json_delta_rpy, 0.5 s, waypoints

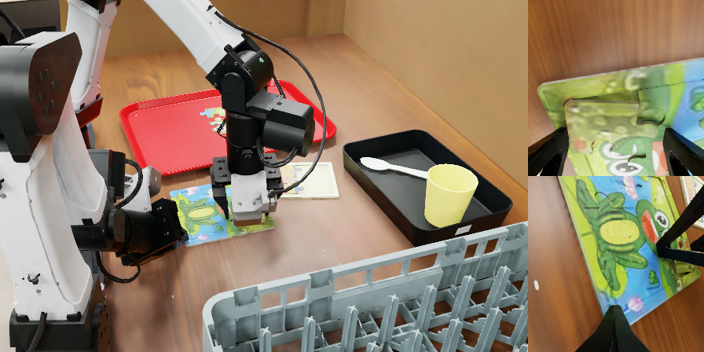R 155 0 18, 64 46 -62, 77 -30 57, 0. L 268 35 18, 1 5 -100, -99 13 0, 63. Camera 101 -631 570, 23 78 -58, 96 -28 0

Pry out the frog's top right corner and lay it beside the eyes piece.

{"right": {"position": {"x": -3.1, "y": -3.3, "z": -5.9}, "rotation": {"roll": -1.4, "pitch": 1.3, "yaw": 0.6}}, "left": {"position": {"x": 3.6, "y": -7.2, "z": 15.1}, "rotation": {"roll": -3.8, "pitch": -1.0, "yaw": -1.2}}}
